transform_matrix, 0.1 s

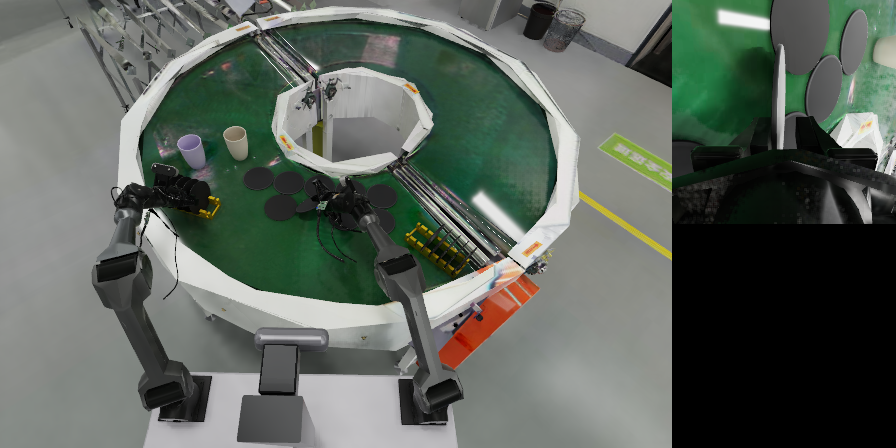R 579 -10 69, 53 53 -66, 47 47 75, 18. L 552 395 117, 63 -26 -73, 29 95 -9, 17. Camera -147 -47 1011, 56 -2 -83, 1 -100 3
right matrix: -0.711 0.465 0.527 0.579 0.703 0.474 0.531 -0.010 -0.002 0.748 -0.664 0.069; gripper: 0.018
left matrix: -0.722 0.286 0.630 0.552 0.155 0.954 -0.255 0.395 -0.674 -0.087 -0.734 0.117; gripper: 0.017

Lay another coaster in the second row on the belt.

right matrix: -0.716 0.463 0.522 0.579 0.698 0.476 0.535 -0.010 -0.001 0.748 -0.664 0.068; gripper: 0.019
left matrix: -0.722 0.285 0.630 0.552 0.154 0.955 -0.255 0.395 -0.674 -0.087 -0.733 0.118; gripper: 0.016
